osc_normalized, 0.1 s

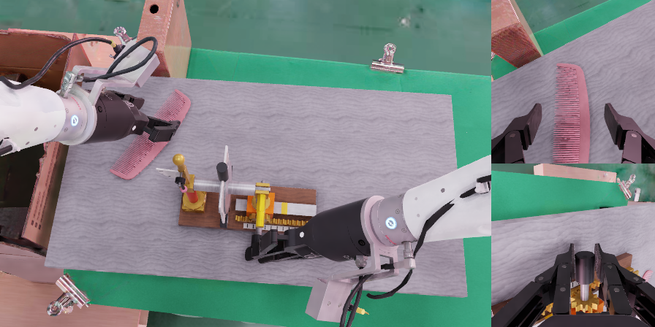R 359 -6 207, -8 62 -78, -1 78 62, 21. L 585 183 222, 44 -26 -86, -48 -87 1, 73. Camera 232 3 990, 34 3 -94, 8 -100 0

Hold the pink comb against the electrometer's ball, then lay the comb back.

[0.000, -0.005, 0.000, 0.114, 0.001, 0.001, 0.78, -0.001, -0.002, -0.002, 0.000, 0.000, 0.000, -0.52]
